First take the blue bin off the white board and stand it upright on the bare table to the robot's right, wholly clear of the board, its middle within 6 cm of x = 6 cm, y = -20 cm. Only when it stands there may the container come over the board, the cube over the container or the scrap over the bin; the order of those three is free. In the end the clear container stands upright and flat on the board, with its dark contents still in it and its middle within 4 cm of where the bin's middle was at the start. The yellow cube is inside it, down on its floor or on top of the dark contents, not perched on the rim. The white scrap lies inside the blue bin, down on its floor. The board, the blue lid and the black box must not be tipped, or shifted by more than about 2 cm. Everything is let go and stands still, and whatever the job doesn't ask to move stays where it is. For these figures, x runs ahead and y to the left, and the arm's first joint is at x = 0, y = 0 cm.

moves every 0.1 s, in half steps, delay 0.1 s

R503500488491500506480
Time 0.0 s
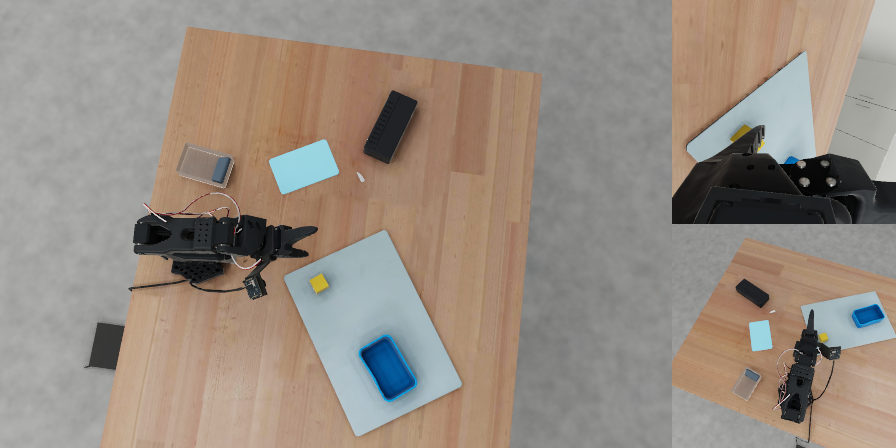C577 R493805309577564495436576490114

R506498477481498514480
R508500470479498520466
R512498467481498518477
R515500467482498519466
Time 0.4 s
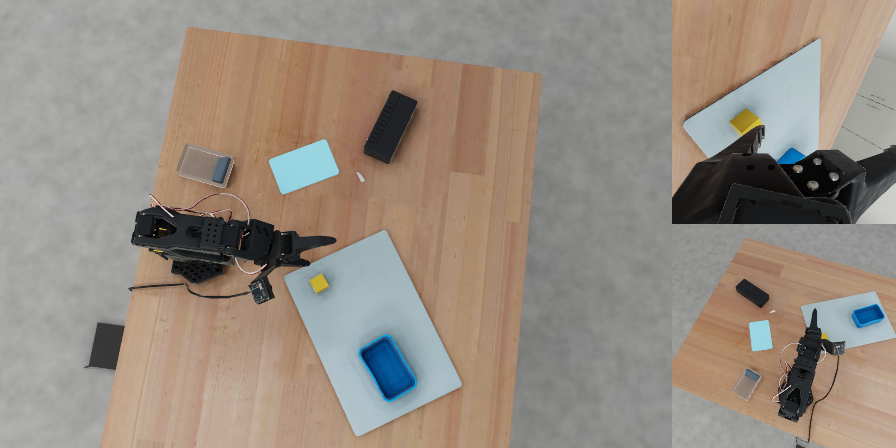C577 R494806304570570488429568480083

R518500466483498518477
R521502461483496518467
R523502458485496519478
R526504455487496520479
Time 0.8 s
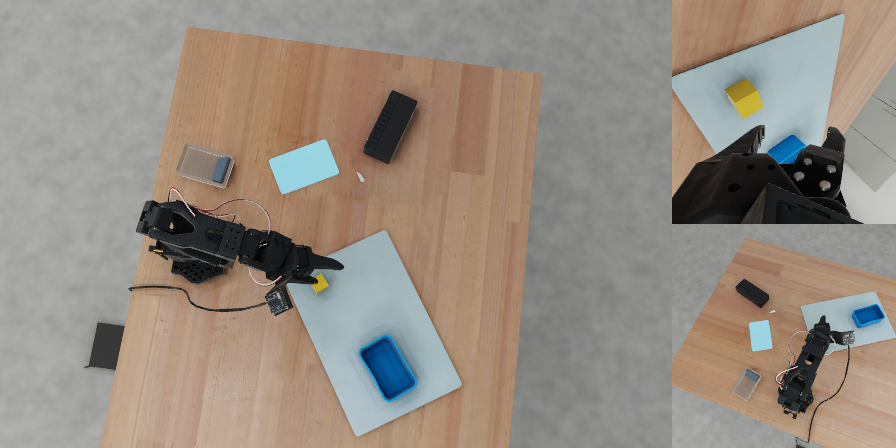C577 R498806297561577481422555471044

R530504452488496518489
R531504451489496519494
R531504446491494518500
R528506447492494519500
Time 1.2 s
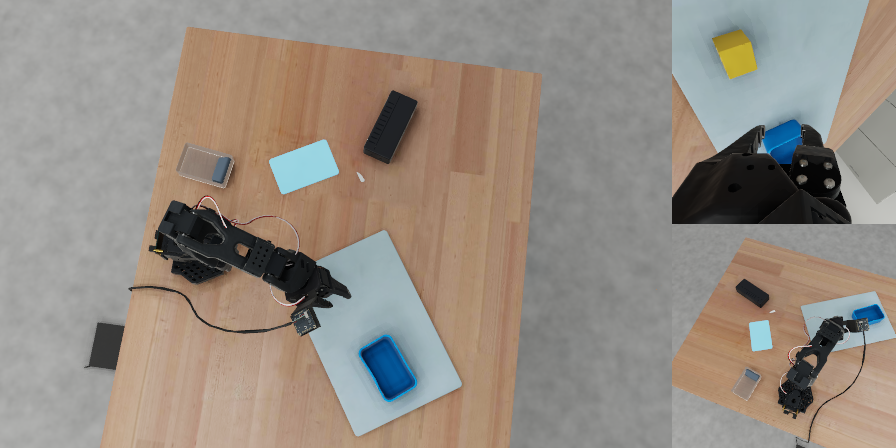C577 R504806288554581477418544464029

R526508447495496518500
R523508451496496517500
R522508452496494514500
R520506456497496512500
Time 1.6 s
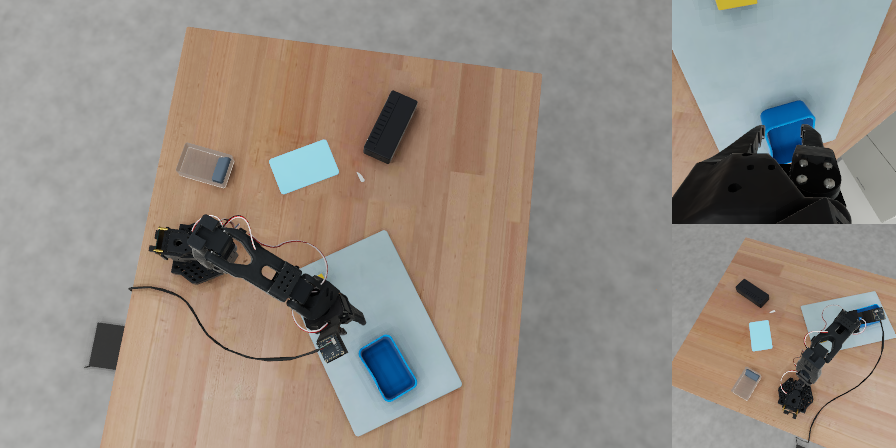C577 R510807276544586474415531458029

R518508459498496511500
R511506476498498506500
R509506480500498507500
R510504475500496507500
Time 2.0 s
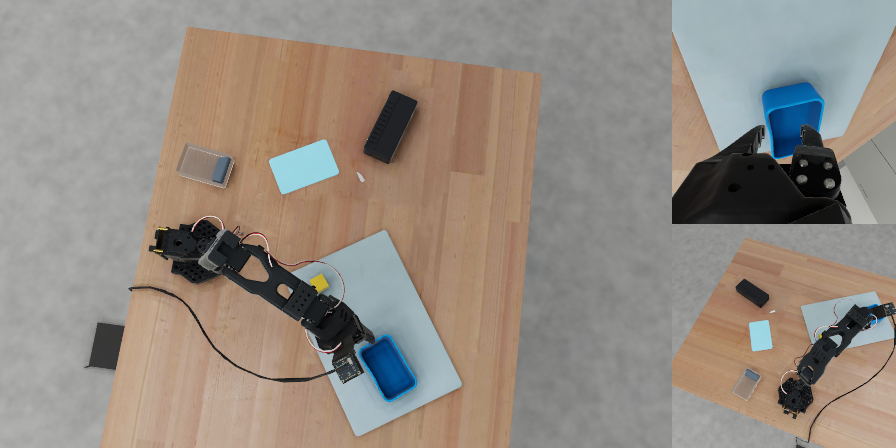C577 R513808270539588474414525456029

R507504478
R506504484499498504500
R506504484
R504504483499498504500
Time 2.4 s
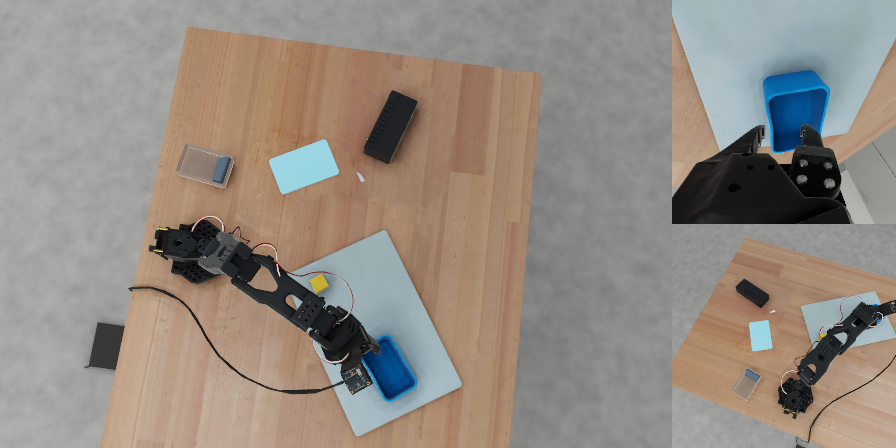C577 R515808266537589474414523454029

R503504488
R503504488
R503504488501498506500
R503504488
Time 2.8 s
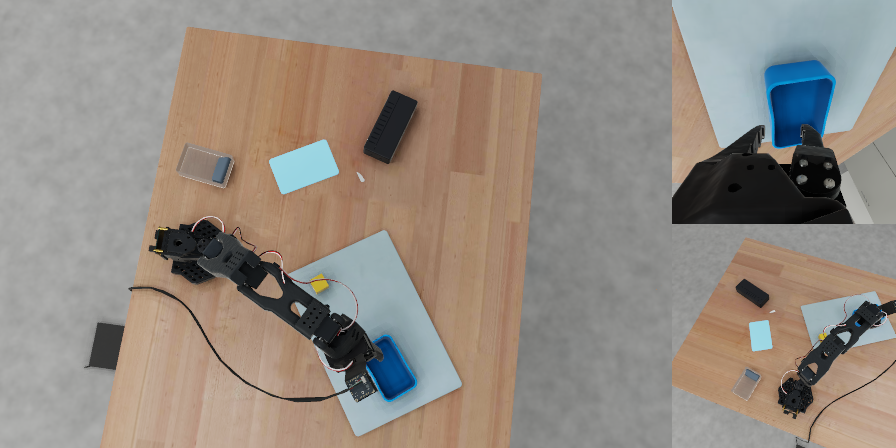C577 R516809263536589473414521454029

R503502492
R499504497
hold
hold
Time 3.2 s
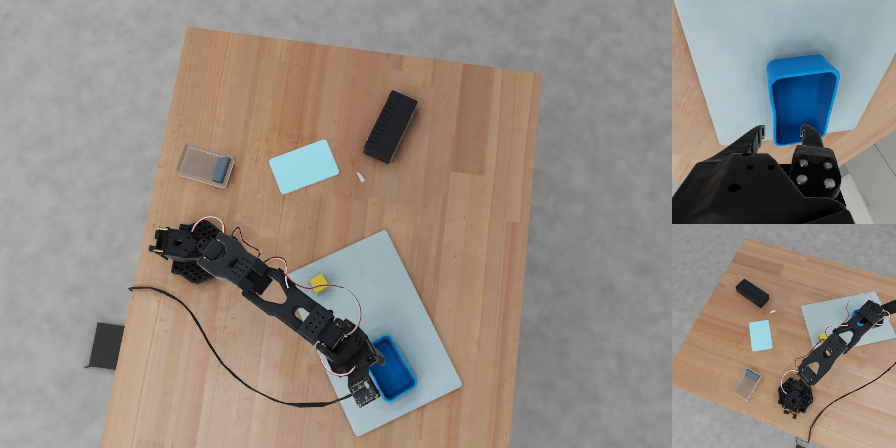C577 R516809261535590474414520453029

hold
hold
hold
hold
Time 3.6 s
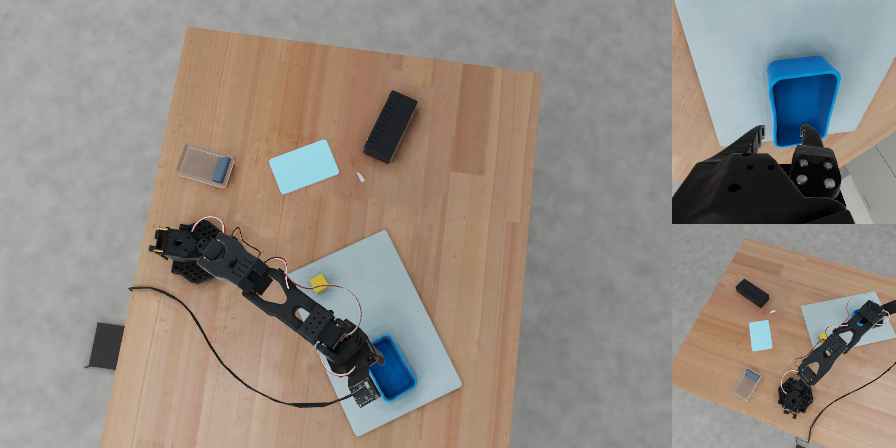C577 R516809261534590474414519453029

hold
R502514501
R502530501
R502540501
R499542502
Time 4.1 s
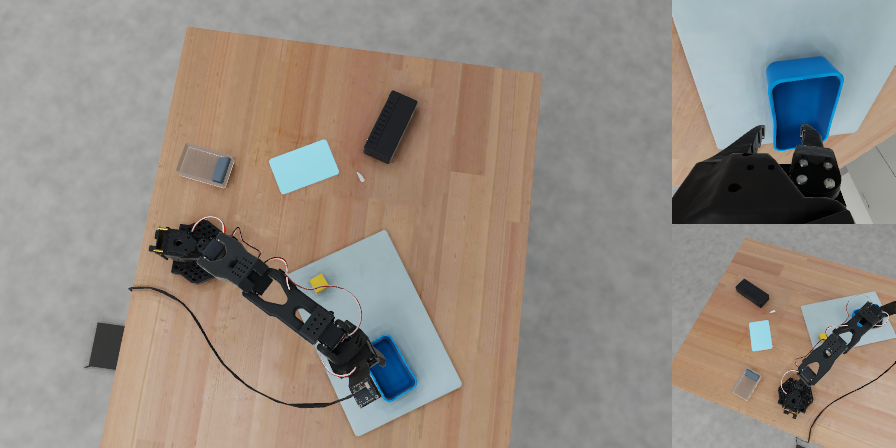C577 R517812261536590473414520453029

R507528507502498501481
R514514514504498501481
R512504511503500499478
R507498504499500497488
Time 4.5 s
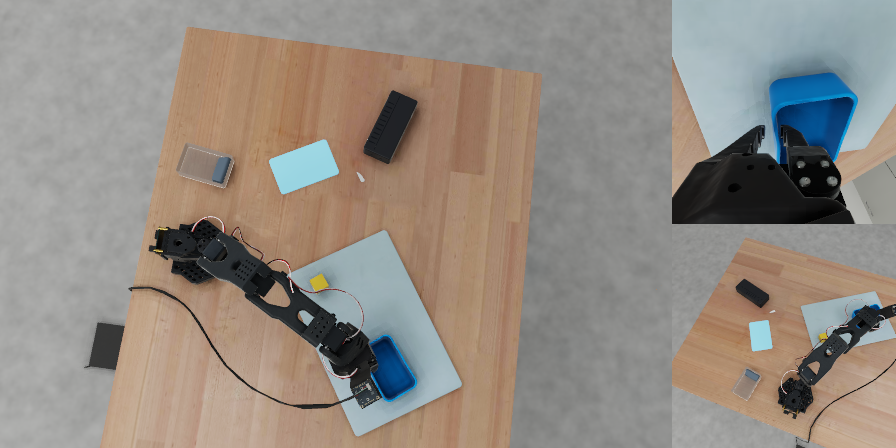C577 R517817261534590474414519453012

R502500501500500500495
R502498501500500500495
R502498501501500498495
R502490501
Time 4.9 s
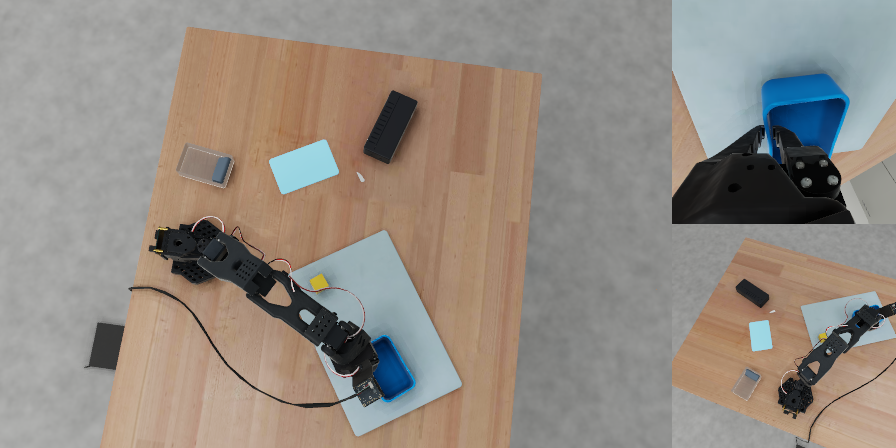C577 R518817262534590475414519452006

R502480501
R502468501
R504456498
R504468498
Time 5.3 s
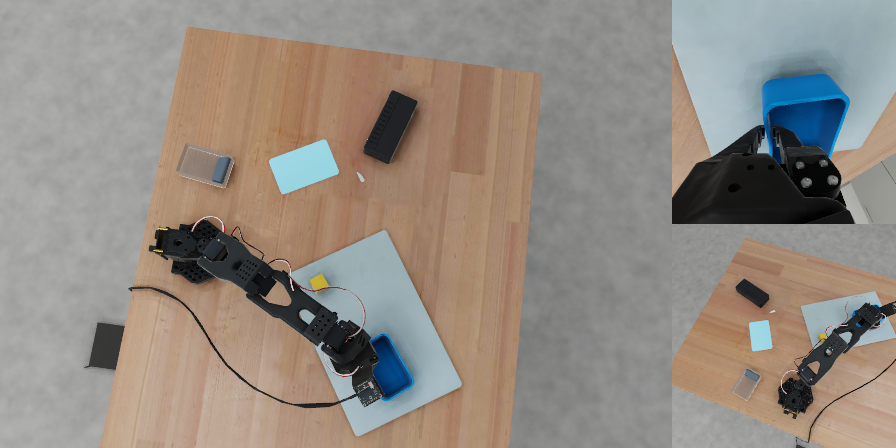C577 R517815262533591476414518452006

R506484499
R502496501
R503496499
hold
R502496501
R502496501
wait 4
R502496501
R501496498
R491496499498502499495
R479498498500504500495
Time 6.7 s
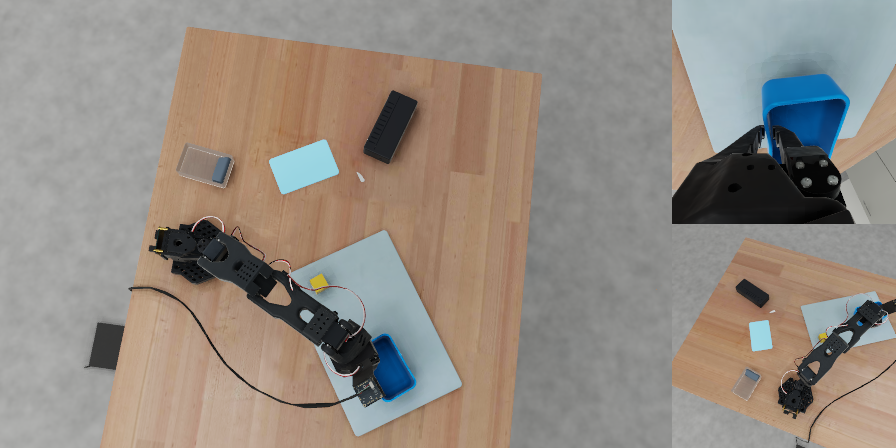C577 R517811262534591475414519453006

R467498495501506503495
R463498494499508502495
R455498492500510500495
R450496493499510502495
